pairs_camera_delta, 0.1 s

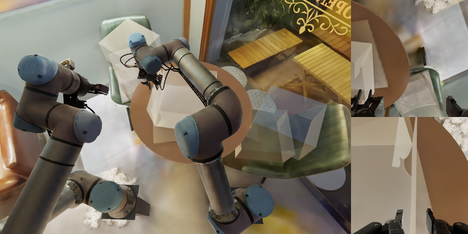R -123 -169 1039, 14 52 84, -98 -7 21, 36. L -331 -101 755, 4 5 100, -100 -3 4, 88. Camera 1015, -2 -50 -87

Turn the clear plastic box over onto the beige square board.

R: position x=+0 y=+1 z=+4 rotation rx=+0.1 ry=+0.0 rz=+0.0 grip=-1
